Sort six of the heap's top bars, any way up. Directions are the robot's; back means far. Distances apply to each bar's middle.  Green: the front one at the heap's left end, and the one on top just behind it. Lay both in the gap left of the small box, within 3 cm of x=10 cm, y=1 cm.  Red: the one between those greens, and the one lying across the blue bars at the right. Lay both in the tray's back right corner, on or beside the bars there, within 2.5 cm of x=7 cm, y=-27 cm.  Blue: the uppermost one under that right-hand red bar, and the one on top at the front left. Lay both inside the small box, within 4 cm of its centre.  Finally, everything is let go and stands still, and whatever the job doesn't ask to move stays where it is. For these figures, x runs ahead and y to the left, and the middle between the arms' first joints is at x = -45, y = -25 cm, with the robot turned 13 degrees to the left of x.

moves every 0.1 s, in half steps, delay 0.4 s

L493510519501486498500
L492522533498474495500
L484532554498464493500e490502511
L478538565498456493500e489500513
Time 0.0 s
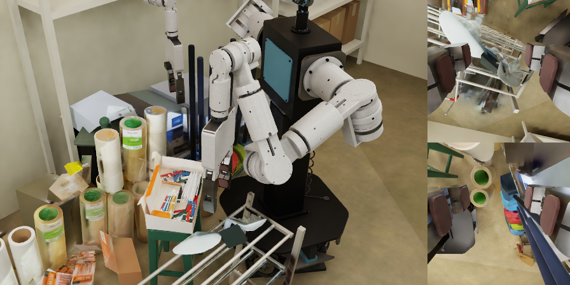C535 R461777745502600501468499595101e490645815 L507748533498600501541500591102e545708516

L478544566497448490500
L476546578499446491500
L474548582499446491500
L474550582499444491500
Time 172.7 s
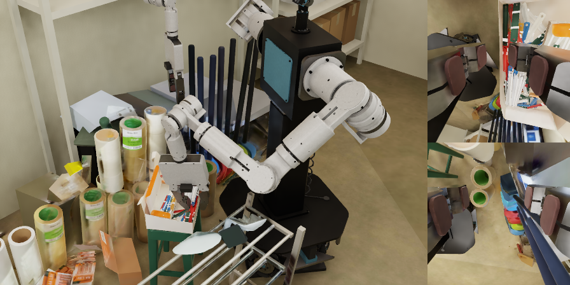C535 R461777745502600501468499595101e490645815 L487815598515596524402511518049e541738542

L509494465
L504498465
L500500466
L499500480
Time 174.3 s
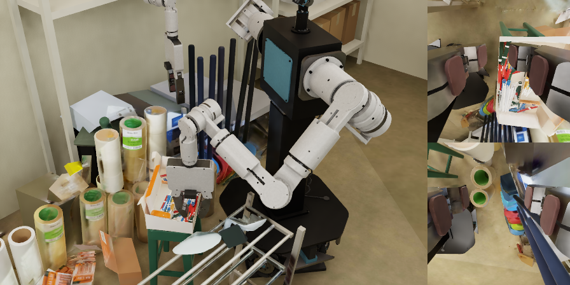C535 R461777745502600501468499595101e490645815 L485811582498598521401496510049e551743529

hold
hold
L501502522503506480514
L501504543506512460514
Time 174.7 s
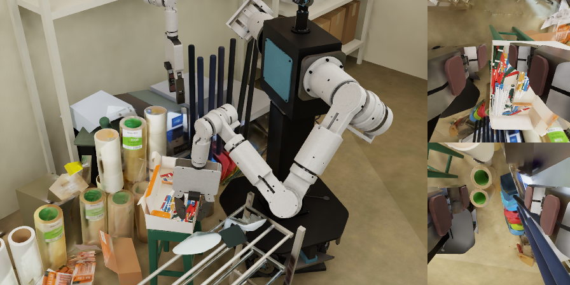C535 R461777745502600501468499595101e490645815 L483813581488597520401487506049e556747527

L494514547507508464500
L493530542505506474507
L498550529500504487500
L499560521
L504554512501500498506
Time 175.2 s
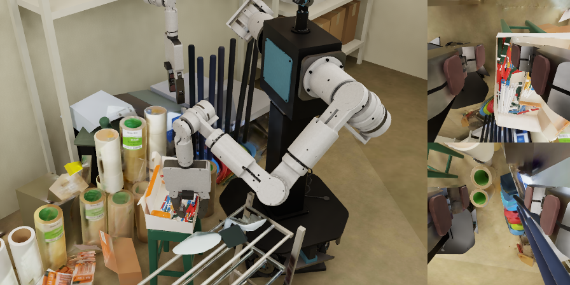C535 R461777745502600501468499595101e490645815 L483814587506597522401504511060e547741533

L504542506
L501522503
L502506501
L500500500500500500506
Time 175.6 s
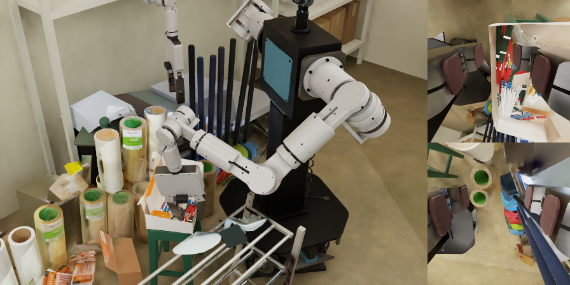C535 R461777745502600501468499595101e490645815 L483824592515596523402512513062e541738541

hold
hold
L500500500500500500508
hold
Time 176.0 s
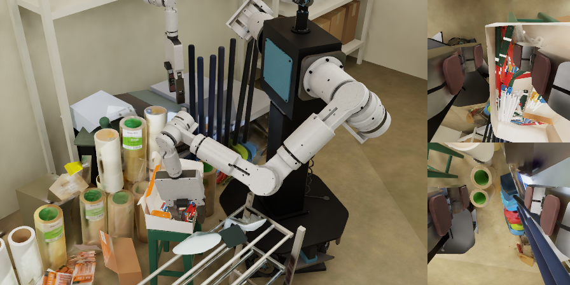C535 R461777745502600501468499595101e490645815 L483828593516596524402513513062e542740542

hold
hold
L500500500500500500505
hold
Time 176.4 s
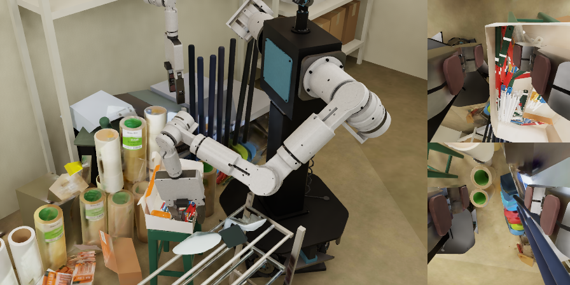C535 R461777745502600501468499595101e490645815 L483828593516596524402513513059e542740542

hold
L502500501500500500508
L500500500
hold
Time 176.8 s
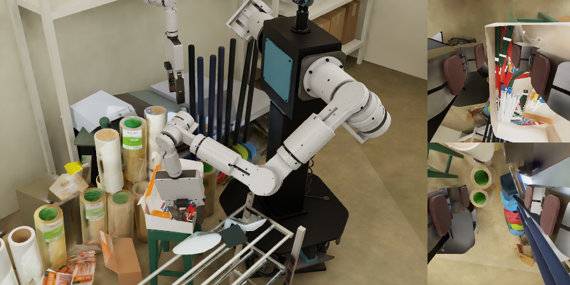C535 R461777745502600501468499595101e490645815 L483828593516596524402513513057e542740542

L500500500500500500506
hold
hold
hold
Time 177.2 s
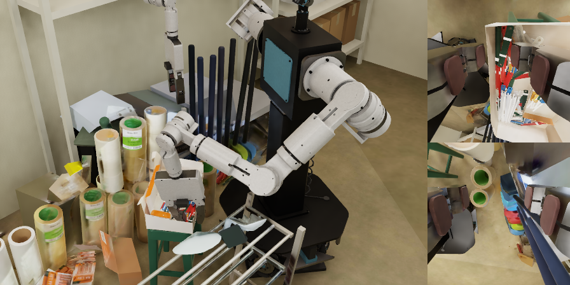C535 R461777745502600501468499595101e490645815 L483828593516596524402513513058e542740542

L500500500500500500507
hold
hold
L500500500500500500507
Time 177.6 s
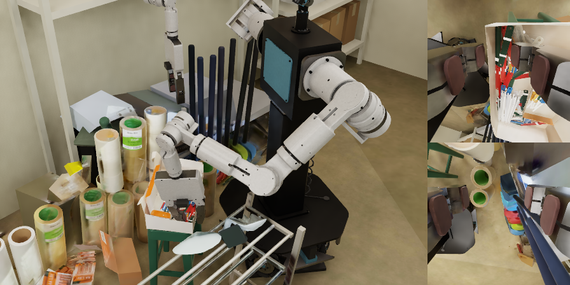C535 R461777745502600501468499595101e490645815 L483828593516596524402513513060e542740542

hold
hold
hold
L500500500500500500505
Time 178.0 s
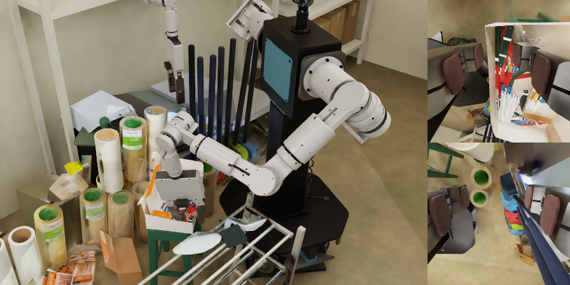C535 R461777745502600501468499595101e490645815 L483828593516596524402513513063e542740542

hold
hold
L500500500500500500508
hold
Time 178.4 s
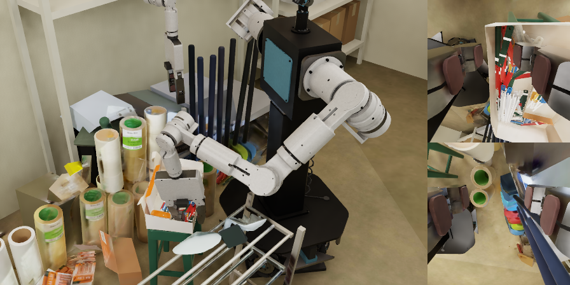C535 R461777745502600501468499595101e490645815 L483828593516596524402513513061e542740542

hold
L500500500500500500505
hold
hold
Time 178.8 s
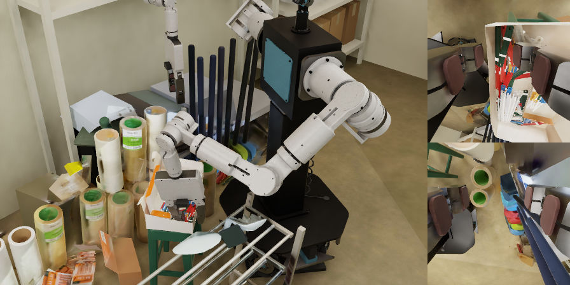C535 R461777745502600501468499595101e490645815 L483828593515596524402513513059e542740542

hold
L500500500500500500508
hold
hold
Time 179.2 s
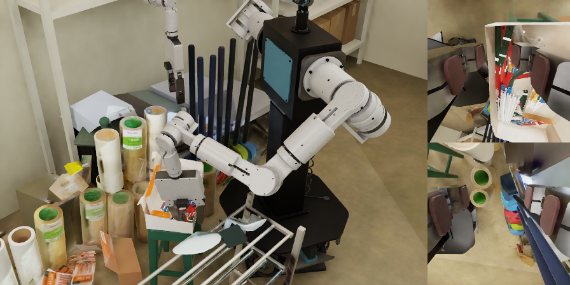C535 R461777745502600501468499595101e490645815 L483828593515596524402513513056e542740542

L499500502500500500506
hold
hold
hold
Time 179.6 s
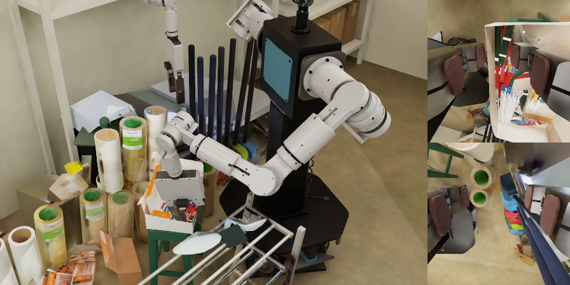C535 R461777745502600501468499595101e490645815 L483828593515596524402513513058e542740542

L501500498500500500508
hold
hold
L500500500500500500506
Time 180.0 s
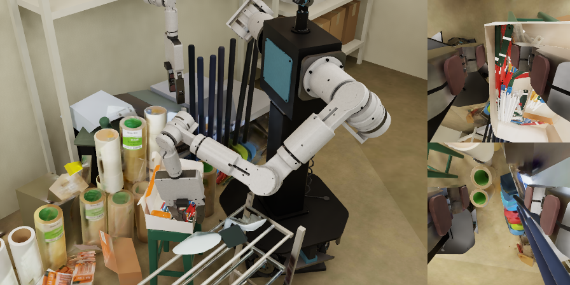C535 R461777745502600501468499595101e490645815 L483828593515596524402513513055e542740542

hold
hold
hold
L499500502500500500507
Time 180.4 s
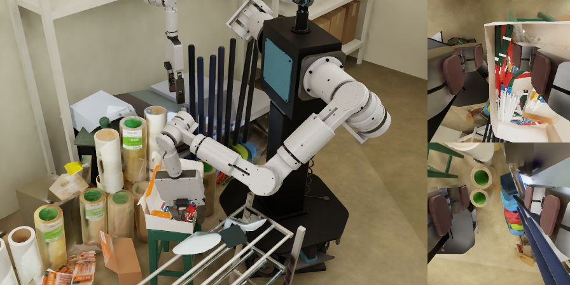C535 R461777745502600501468499595101e490645815 L483828593515596524402512513062e542740542

L500500500
hold
L500502500500500500507
hold
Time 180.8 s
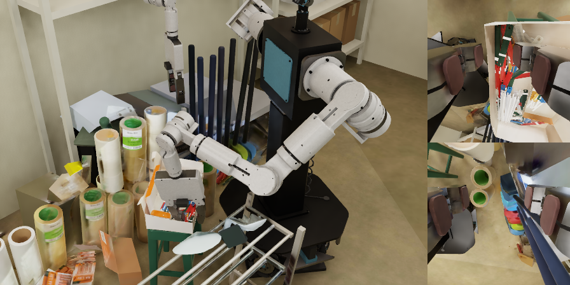C535 R461777745502600501468499595101e490645815 L483828593515596524402512513062e542740542

hold
hold
L503502499500500500506
L503504499
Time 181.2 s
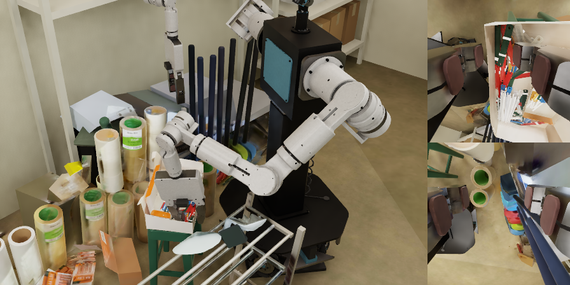C535 R461777745502600501468499595101e490645815 L483828593515596524402512513059e542740542

L503506499
L502504501500500500508
L502504501
L503504499
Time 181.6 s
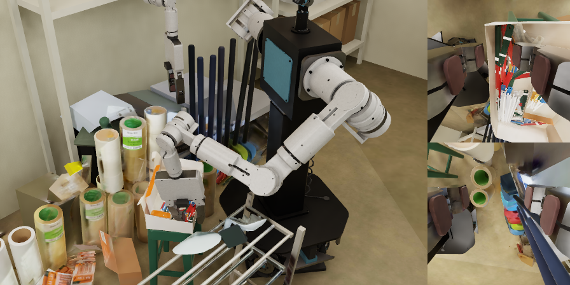C535 R461777745502600501468499595101e490645815 L483829593516596524402513513058e542740542

L503504499
L503506499
L503504499
L504502499
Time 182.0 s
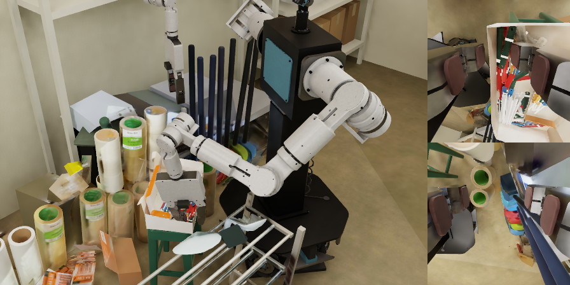C535 R461777745502600501468499595101e490645815 L484830593516596524402513513058e542741542

L504502499
L504502499
L504500499
L500500500
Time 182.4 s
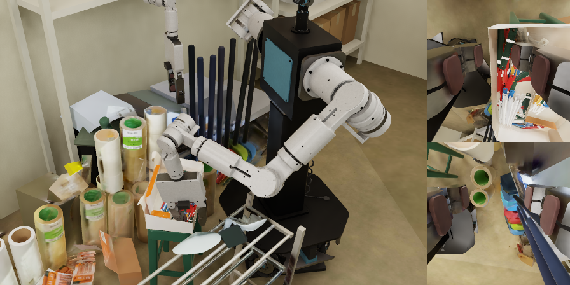C535 R461777745502600501468499595101e490645815 L484830593516596524402513513061e543741541

L500500500
L502498501
hold
L503500499
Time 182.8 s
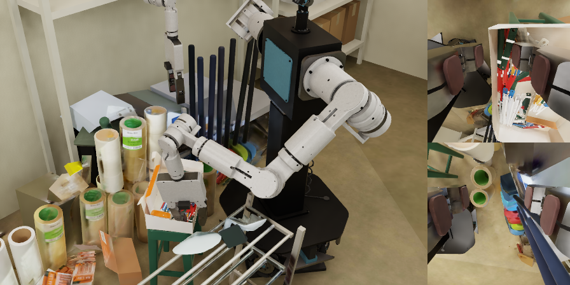C535 R461777745502600501468499595101e490645815 L484830593515596524402512514061e543742541

hold
L503500497
L505500498
L504502499
L504502499
L505500498
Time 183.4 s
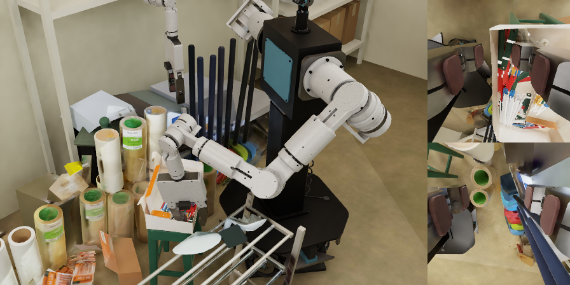C535 R461777745502600501468499595101e490645815 L485830592515596524402512513061e544742541

L505500498
L504500499
L504500499
hold
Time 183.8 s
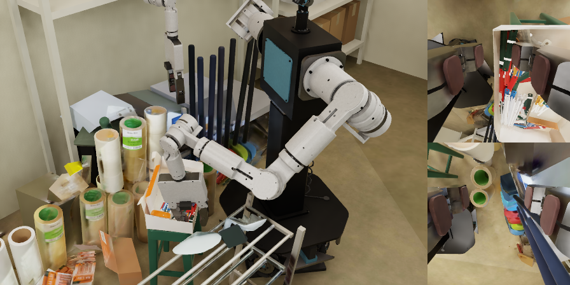C535 R461777745502600501468499595101e490645815 L486831592515596524402512513061e544743540

hold
hold
hold
L500486506
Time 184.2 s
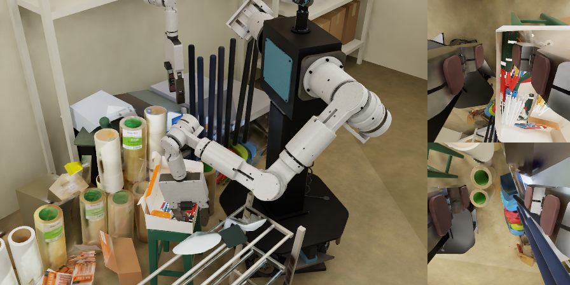C535 R461777745502600501468499595101e490645815 L486830592515596524402512513061e545743540

L499472515
L507480534500498500500
L514492554499496502500
L519498558499496502500
L520500556
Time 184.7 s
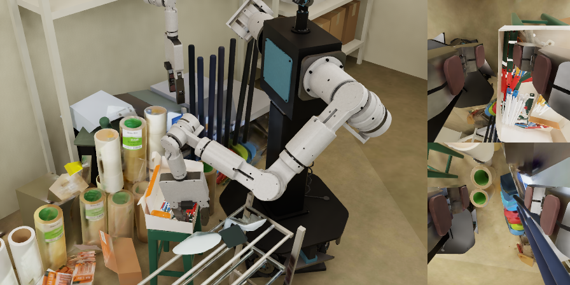C535 R461777745502600501468499595101e490645815 L487829592516596523402513513061e545743540

L512506543500500500507
L505512532
L503508514
L501502504502500501505
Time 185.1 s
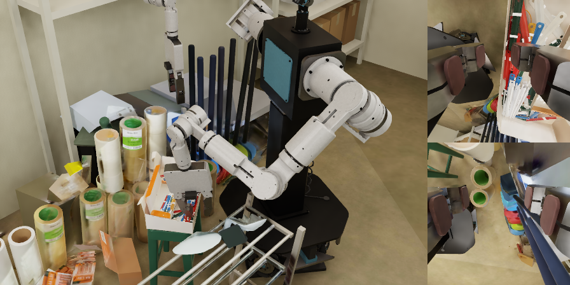C535 R461777745502600501468499595101e490645815 L490827603514596524401512510060e545745543

hold
hold
hold
L500500500500500500508
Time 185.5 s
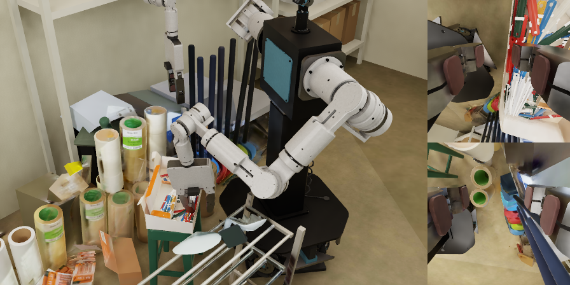C535 R461777745502600501468499595101e490645815 L492828608515596524401512510061e545747546

hold
hold
L500500500500500500506
hold
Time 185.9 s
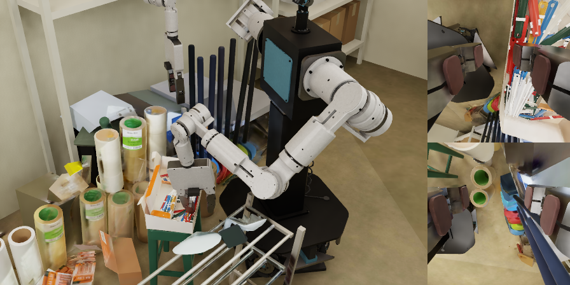C535 R461777745502600501468499595101e490645815 L492828608515596524401513510062e545747546

hold
hold
L500500500500500500507
hold
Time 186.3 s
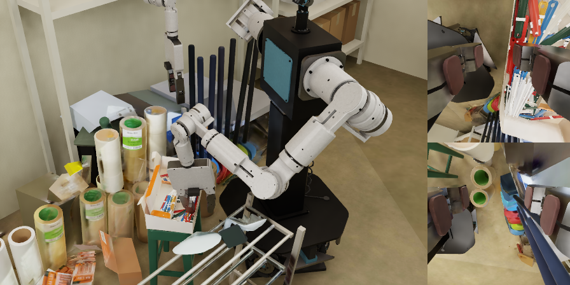C535 R461777745502600501468499595101e490645815 L492828608515596524401513510060e545747546

hold
L500500500500500500508
hold
hold
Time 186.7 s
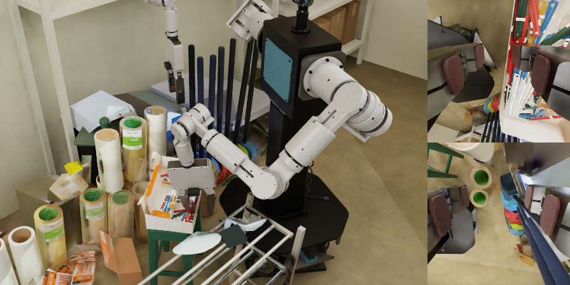C535 R461777745502600501468499595101e490645815 L492828608515596524401513510057e545747546

hold
hold
hold
hold
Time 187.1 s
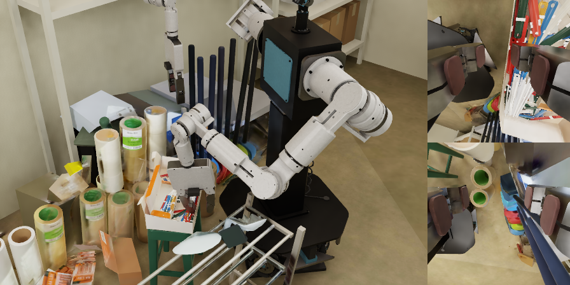C535 R461777745502600501468499595101e490645815 L492828608515596524401513510058e545747546

L500500500500500500508
hold
hold
L500500500500500500506
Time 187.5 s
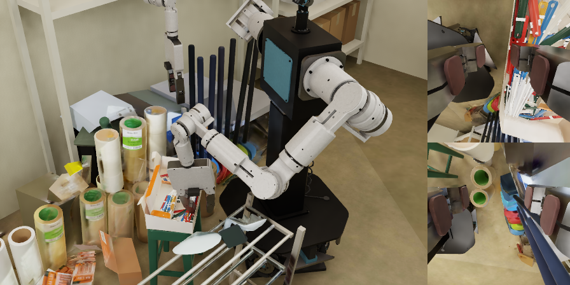C535 R461777745502600501468499595101e490645815 L492828608515596524401513510060e545747546

hold
hold
hold
L500500500500500500507
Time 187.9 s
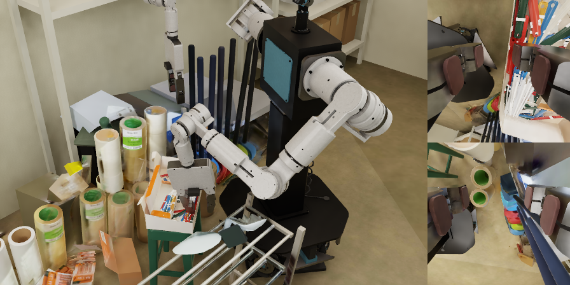C535 R461777745502600501468499595101e490645815 L492828608515596524401513510063e545747546

hold
hold
L500500500500500500507
hold
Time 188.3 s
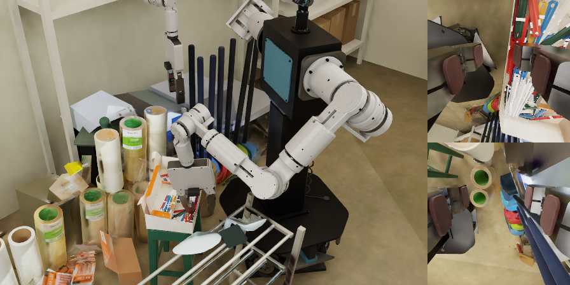C535 R461777745502600501468499595101e490645815 L492828608515596524401513510062e545747546

hold
hold
L500500500500500500506
hold
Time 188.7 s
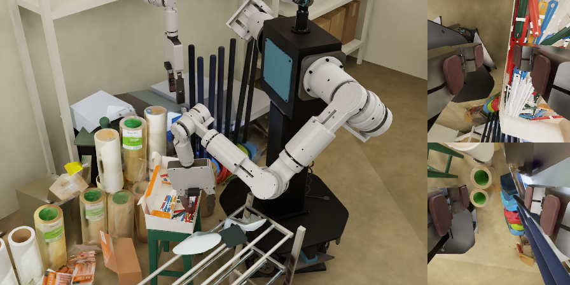C535 R461777745502600501468499595101e490645815 L492828608515596524401513510059e545747546

hold
L500500500500500500508
hold
hold
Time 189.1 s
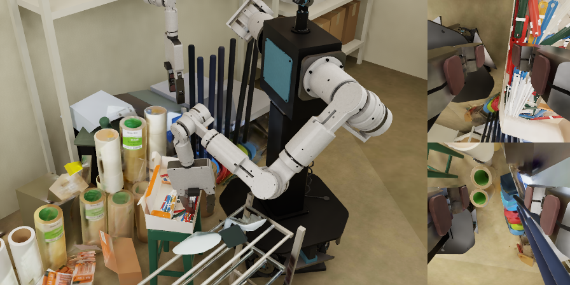C535 R461777745502600501468499595101e490645815 L492828608515596524401513510057e545747546

L500500500500500500505
hold
hold
hold
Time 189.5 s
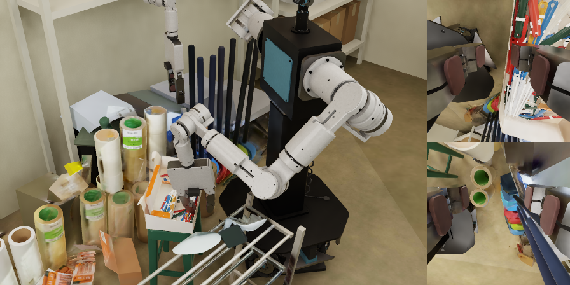C535 R461777745502600501468499595101e490645815 L492828608515596524401513510058e545747546

L500500500500500500508
hold
hold
L500500500500500500507
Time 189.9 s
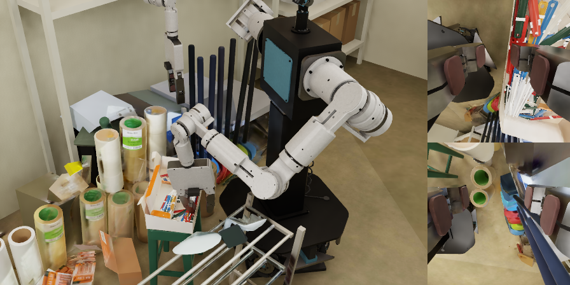C535 R461777745502600501468499595101e490645815 L492828608515596524401513510059e545747546

hold
hold
hold
L500502500500500500506
